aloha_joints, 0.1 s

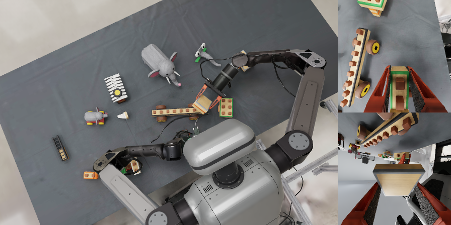R joints 21 124 -66 51 -49 87, 319 -132 185, -31 87 -39, -91 -39 -13, 63. L joints -8 157 -34 47 86 -12, 217 -1 86, 9 -45 -89, -96 20 -20, 31. Camera 151 139 1281, 18 -10 -98, -49 -87 0
[-0.134, 2.744, -0.599, 0.828, 1.503, -0.213, 0.32, 0.364, 2.160, -1.155, 0.882, -0.852, 1.512, 0.64]

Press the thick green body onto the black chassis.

[-0.157, 2.753, -0.610, 0.817, 1.452, -0.094, 0.19, 0.360, 2.158, -1.154, 0.882, -0.851, 1.520, 0.52]
